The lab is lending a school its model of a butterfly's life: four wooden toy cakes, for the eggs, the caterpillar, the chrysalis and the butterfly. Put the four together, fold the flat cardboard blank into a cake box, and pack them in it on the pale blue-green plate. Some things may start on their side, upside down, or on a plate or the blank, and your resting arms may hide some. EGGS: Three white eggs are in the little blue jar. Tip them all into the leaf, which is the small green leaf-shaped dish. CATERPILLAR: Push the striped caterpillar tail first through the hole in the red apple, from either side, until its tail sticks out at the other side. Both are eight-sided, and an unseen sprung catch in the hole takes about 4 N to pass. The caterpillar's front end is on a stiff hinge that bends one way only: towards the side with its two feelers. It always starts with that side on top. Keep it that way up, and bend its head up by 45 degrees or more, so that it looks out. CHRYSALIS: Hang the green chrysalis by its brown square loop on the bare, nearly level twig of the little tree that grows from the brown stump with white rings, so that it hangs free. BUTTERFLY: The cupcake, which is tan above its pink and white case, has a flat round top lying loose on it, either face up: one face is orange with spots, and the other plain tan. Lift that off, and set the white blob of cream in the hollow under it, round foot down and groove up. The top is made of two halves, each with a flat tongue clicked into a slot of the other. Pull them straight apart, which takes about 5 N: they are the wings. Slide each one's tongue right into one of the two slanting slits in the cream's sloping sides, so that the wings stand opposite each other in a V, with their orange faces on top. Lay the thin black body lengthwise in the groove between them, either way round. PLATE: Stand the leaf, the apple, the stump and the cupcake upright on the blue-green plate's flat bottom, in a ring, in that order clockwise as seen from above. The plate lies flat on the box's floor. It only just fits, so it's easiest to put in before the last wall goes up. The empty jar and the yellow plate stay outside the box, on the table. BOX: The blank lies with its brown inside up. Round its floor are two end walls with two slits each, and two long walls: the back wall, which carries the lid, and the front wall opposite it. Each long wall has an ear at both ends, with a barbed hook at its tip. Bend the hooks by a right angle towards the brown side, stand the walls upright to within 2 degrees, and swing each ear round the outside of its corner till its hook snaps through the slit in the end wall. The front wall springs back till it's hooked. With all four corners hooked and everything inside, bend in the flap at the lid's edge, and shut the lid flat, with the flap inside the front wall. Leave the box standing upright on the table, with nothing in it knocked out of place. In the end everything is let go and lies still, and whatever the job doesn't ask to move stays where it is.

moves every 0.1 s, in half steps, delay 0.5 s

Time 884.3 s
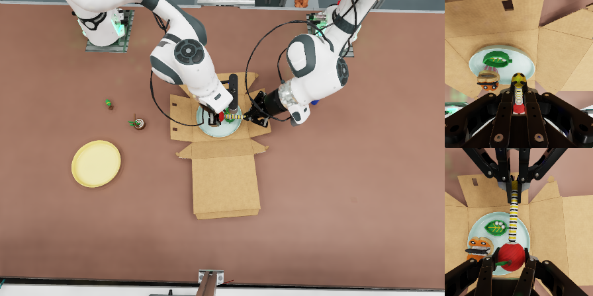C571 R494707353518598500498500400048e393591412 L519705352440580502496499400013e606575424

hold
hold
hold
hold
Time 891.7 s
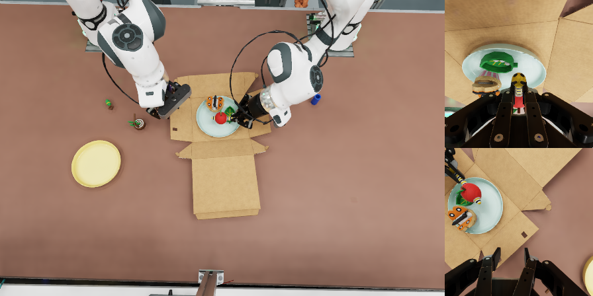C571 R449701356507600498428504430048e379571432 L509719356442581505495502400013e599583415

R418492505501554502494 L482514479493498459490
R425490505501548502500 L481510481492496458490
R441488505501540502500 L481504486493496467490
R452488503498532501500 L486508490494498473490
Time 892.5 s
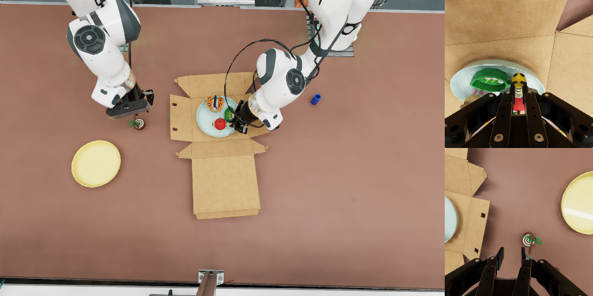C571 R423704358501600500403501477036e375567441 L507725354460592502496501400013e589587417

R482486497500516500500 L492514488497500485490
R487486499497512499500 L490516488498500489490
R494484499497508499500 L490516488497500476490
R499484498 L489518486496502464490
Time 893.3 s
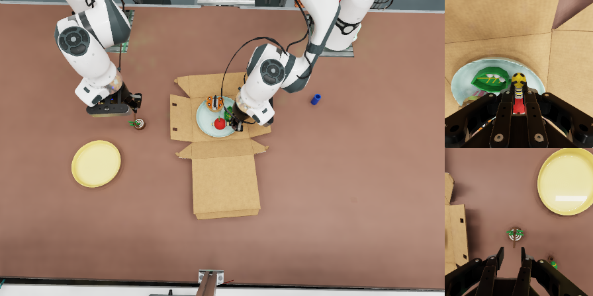C571 R414705359499600501400499496036e373566443 L509723355480598502497501400013e581587425

R502490499 L475534476491504446490
R503496501 L475536476491504446490
L474534474491506446490
R504502502 L472534475491506446490
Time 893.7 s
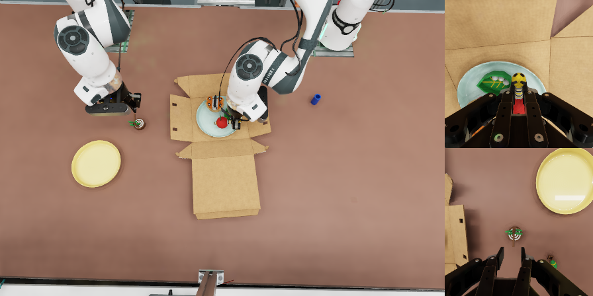C571 R414703359500600500400500497036e373565444 L509721356504600502498503400013e575591428

R503502501 L469534475491506460490
L469536475491506475490
L470536476492508488490
L474532481494508494490
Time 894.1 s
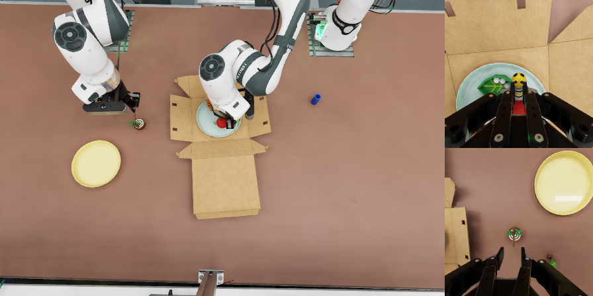C571 R414702359500600499400500498036e373565445 L510721356527596503498503400013e568599429

L475528487493508497490
L476526492494506499490
L477524494496506498490
L481522496496506498490
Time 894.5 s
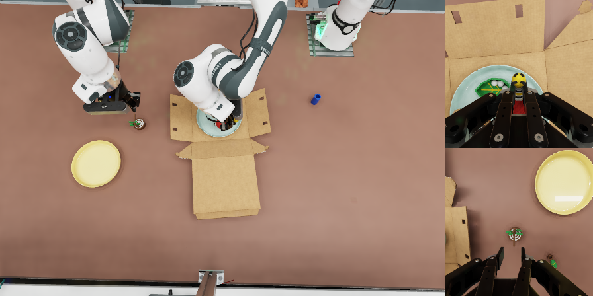C571 R414702359500600500400500497036e373565445 L509722354542591502499502400013e561609427

L486518500
L493510500
L498504501
hold
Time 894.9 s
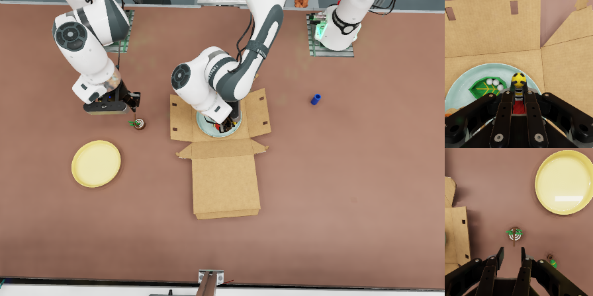C571 R414702359500600500400500497036e373565445 L507724353543590499497501400013e560613427

hold
hold
L501502502502500503516
L501500502502500503516
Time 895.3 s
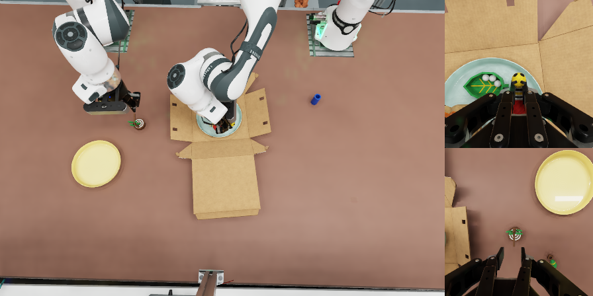C571 R414702359500600500400500497036e373565445 L506725353544590497496499400013e558615428

L501502502502500503516
L502500503502500503509
L500498504
L502496506
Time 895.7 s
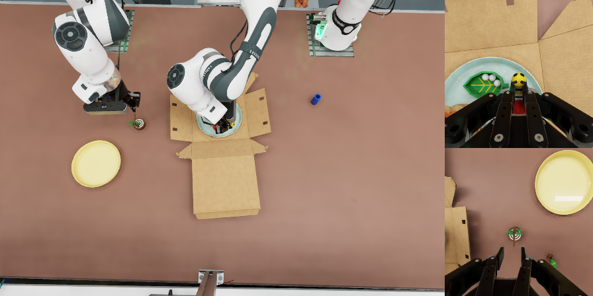C571 R414702359500600500400500497036e373565445 L506725353544590497496499400013e558616428

L500496507
L501494509
L503494508
L503494508
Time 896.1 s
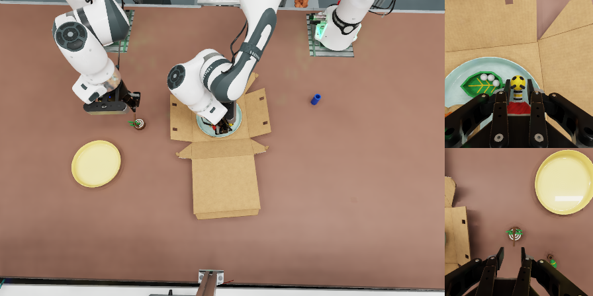C571 R414702359500600500400500497036e373565445 L506726352544590497496499400029e558616428

L503494505
L502494503
L500496500
hold
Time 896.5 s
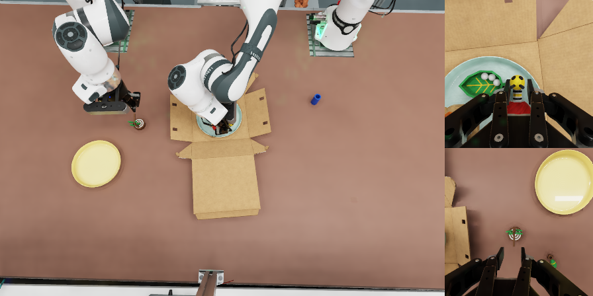C571 R414702359500600500400500497036e373565445 L506726352543590497496499400029e558616428

hold
L493472497
L487444499
L492418510502498499500
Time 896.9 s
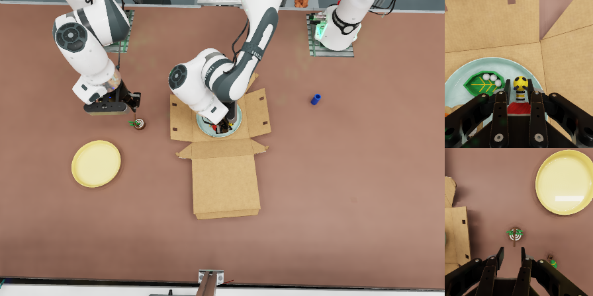C571 R414702359500600500400500497036e373565445 L506726353543590498496500400029e559614428

L500400522504498500500
L505412526
L525432543507498500490
L546452561513496501490
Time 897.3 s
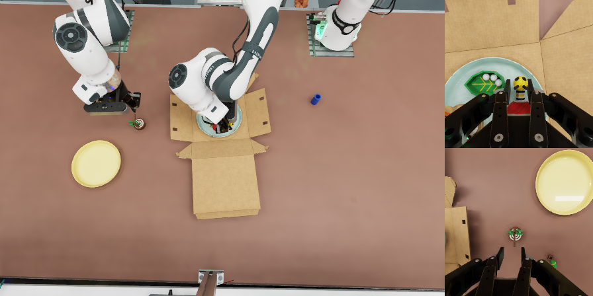C571 R414703359500600500400500497036e373565445 L505722353542591498496500400029e560612428

L563464576516494502490
L554474563511496502500
L555480564510496505493
L556486569513496509493
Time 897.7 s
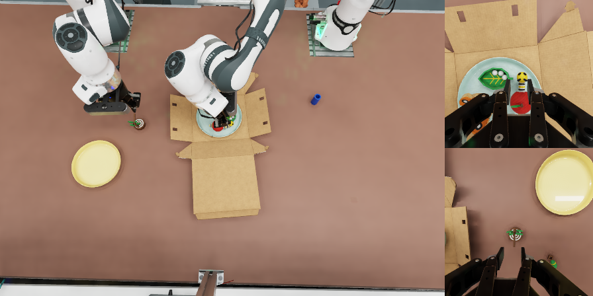C571 R414703359500600500400500497036e373565445 L504711355539592500496501400029e562606430

L561490577514494510493
L551490560510496508500
L552490562510496508493
L552490566511496510493
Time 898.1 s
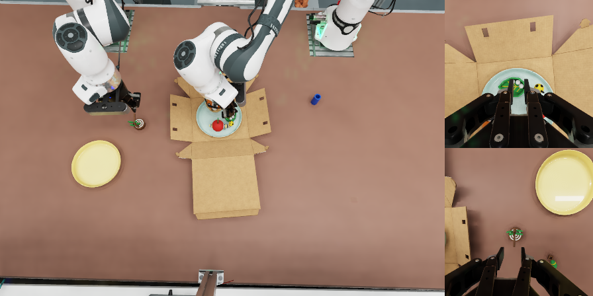C571 R414703359500600500400500497036e373565445 L512706364538592507499508400019e568596433

L556494573512494511493
L544494557510496508500
L548494560510496508495
L547494562511496510495
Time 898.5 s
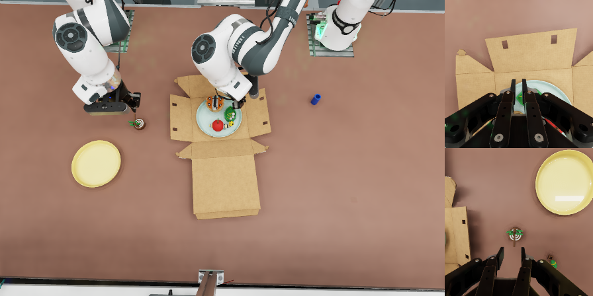C571 R414703359500600500400500497036e373565445 L520706373534593515501515401012e575587436

L550496567512494511495
L541496552508496509500
L543500553508494509500
L543504556509494511500
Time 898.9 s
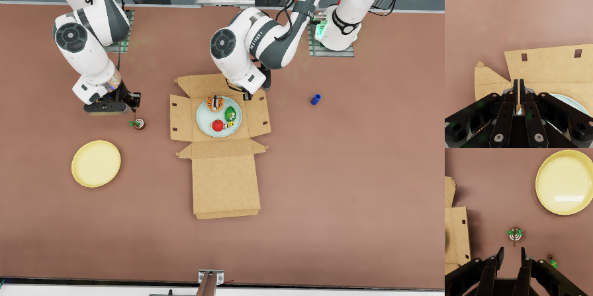C571 R414703359500600500400500497036e373565445 L529706385530593523502523403003e583579439

L547512562510494512499
L535508544506496510499
L529522538505496508499
L522534538505496508499
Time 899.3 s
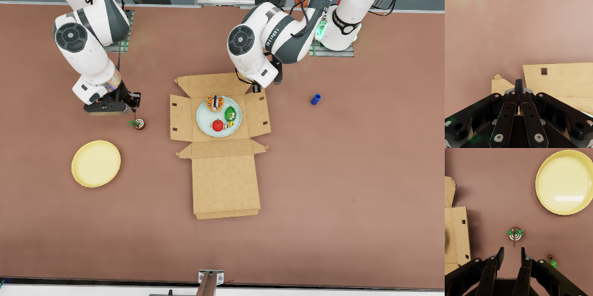C571 R414703359500600500400500497036e373565445 L537707394526592529503529404001e590574442

L513534527504496507499
L510548522
L503554515
L496544505
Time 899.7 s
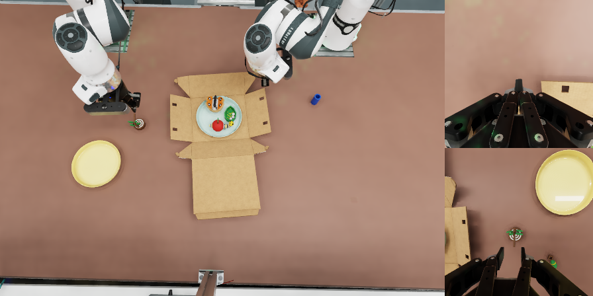C571 R414703359500600500400500497036e373565445 L543710402523591534504534406001e594571443

L482542497
L469540492
L454532484
L449526480
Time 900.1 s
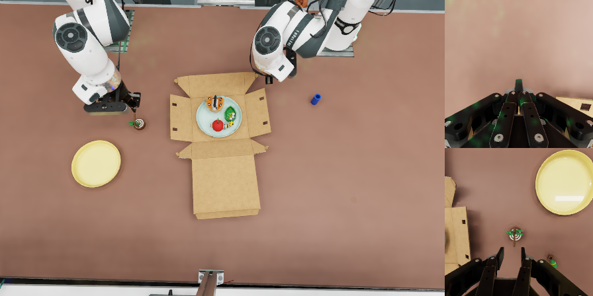C571 R414703359500600500400500497036e373565445 L547717409520591536504536407001e595571444

L453518475
L453510471
L454506470
L458504472
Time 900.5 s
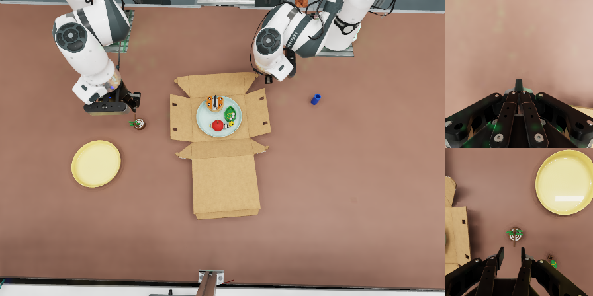C571 R414703359500600500400500497036e373565445 L546722412519591536504536407001e593572443

L459502474
L462502477
L465504479
L464502481
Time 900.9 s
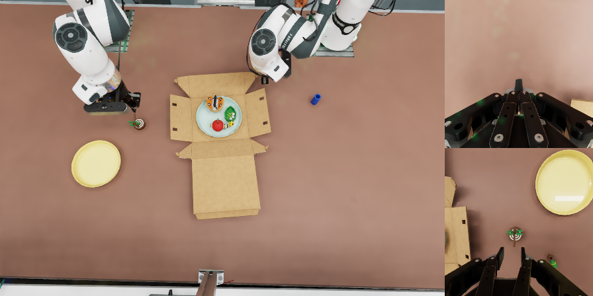C571 R414703359500600500400500497036e373565445 L543723412519592536503536407001e591573443

L464502481501496494499
L466502481501496494499
L469504482501496494499
L473504484501496494499
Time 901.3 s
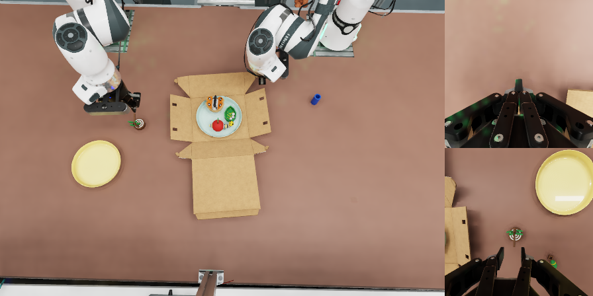C571 R414703359500600500400500497036e373565445 L540722411518592535502535406001e590573443

L476506485501496494499
L476504485501496494499
L476504485501494494499
L476504482500494496499
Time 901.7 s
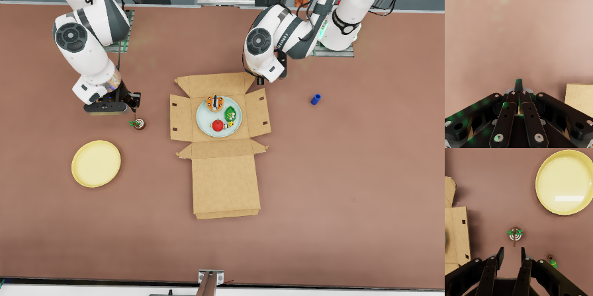C571 R414703359500600500400500497036e373565445 L539722410518592535501535406001e589574443

L478502484
L481498486
L489496490
L495494496
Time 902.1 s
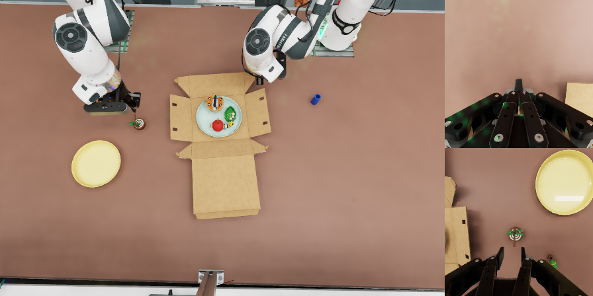C571 R414703359500600500400500497036e373565445 L538722410519592536503536407001e588575442

L499494498
L503494501
L501496502
L502496503
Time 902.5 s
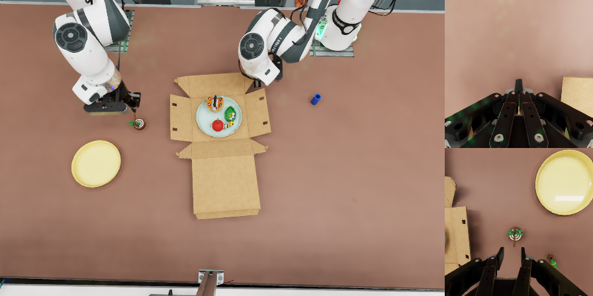C571 R414703359500600500400500497036e373565445 L536723409520591535504535407001e586576442

L502496503
L502496503
L502496503
L502496503
L502496503
L502496503
L502496503
L504498502
L504498502
L504500502
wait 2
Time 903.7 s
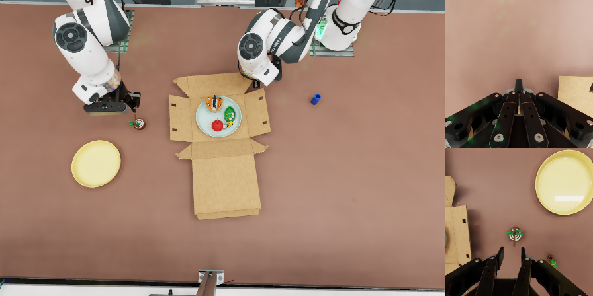C571 R414703359500600500400500497036e373565445 L535723408519592535505535406001e586576441

hold
hold
hold
hold
